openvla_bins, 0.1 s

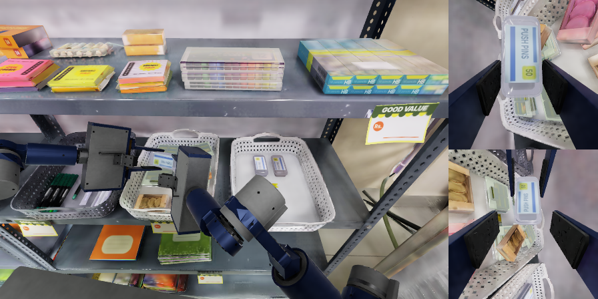R -123 51 544, -40 -19 89, 15 -98 -14, 59. L -189 27 600, 71 7 70, -16 99 6, 44. Base. Head 10 42. Camera 552, 0 -75 -67

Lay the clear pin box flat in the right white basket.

128 128 128 128 128 128 174 128 129 127 128 129 130 0 128 128 128 128 128
